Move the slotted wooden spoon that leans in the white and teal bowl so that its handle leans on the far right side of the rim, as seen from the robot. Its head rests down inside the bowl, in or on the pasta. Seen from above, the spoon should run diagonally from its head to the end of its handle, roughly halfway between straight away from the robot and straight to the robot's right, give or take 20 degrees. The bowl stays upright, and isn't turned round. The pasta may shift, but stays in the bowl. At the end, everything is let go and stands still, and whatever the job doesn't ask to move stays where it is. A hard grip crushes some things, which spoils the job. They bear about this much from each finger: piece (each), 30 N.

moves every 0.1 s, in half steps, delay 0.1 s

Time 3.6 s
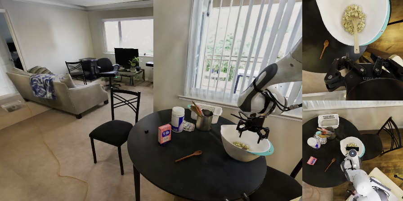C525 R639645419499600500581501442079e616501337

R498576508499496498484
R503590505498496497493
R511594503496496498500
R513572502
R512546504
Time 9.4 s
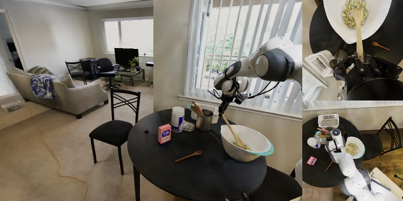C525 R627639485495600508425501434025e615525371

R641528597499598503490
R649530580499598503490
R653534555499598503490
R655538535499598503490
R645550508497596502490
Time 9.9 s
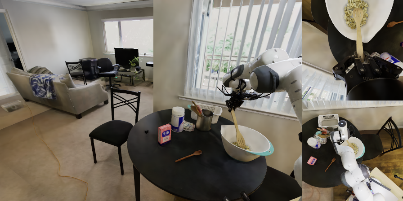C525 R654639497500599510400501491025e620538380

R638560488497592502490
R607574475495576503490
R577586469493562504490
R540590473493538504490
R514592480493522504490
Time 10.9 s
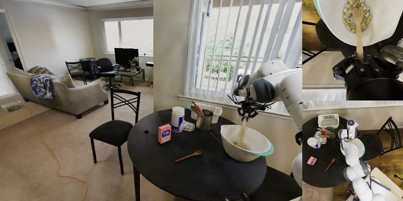C525 R675655489502600503411501546025e626549385

R510530505
R515528505502502499540
R515528505502502499540
R513524506501500497540
R510518505501500497540
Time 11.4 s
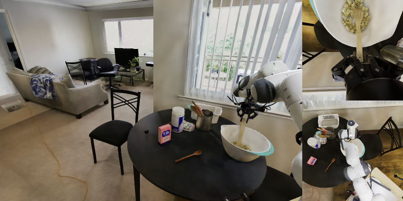C525 R675657489501600503411500546039e627550385

R504502507501500497540
R501486506500500500535
R501448506500500500525
R501416506500500500515
R501390502498500501506
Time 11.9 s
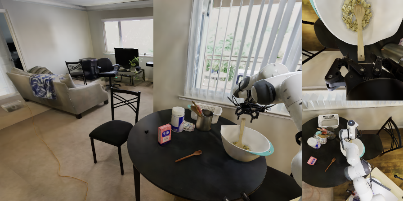C525 R677657491503600504411501547085e629551385

R500374496
R497394488495500503500
R497420483493500504500
R495456480493500504500
R494480478495500503500
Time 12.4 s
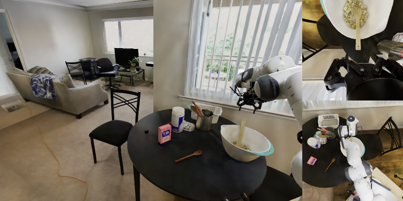C525 R678640494503600506411500546088e629546383

R492492479494500501500
R492492479494500501500
R492492479494500501500
R490492480494500501500
R491492482
R493490485
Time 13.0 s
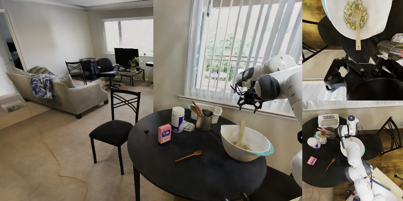C525 R678639493502600504412500547088e629545383

R494492490
R495494491
R496500493
R498502497
hold
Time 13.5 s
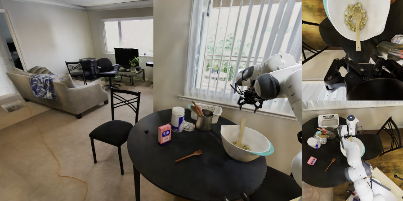C525 R677638492502600502411501547088e628544382

hold
hold
hold
hold
hold
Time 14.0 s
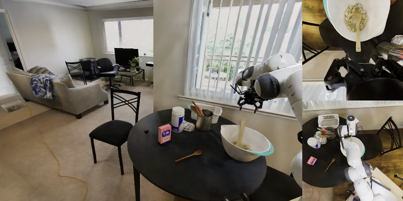C525 R677638491502600502412501547088e628544382

hold
hold
hold
hold
hold
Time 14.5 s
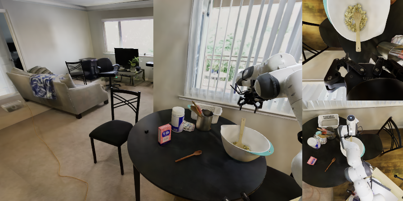C525 R677638491502600502412501547088e628544382

hold
hold
hold
hold
hold
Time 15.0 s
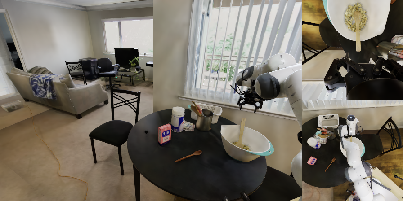C525 R677638491502600502412501547088e628544382

done
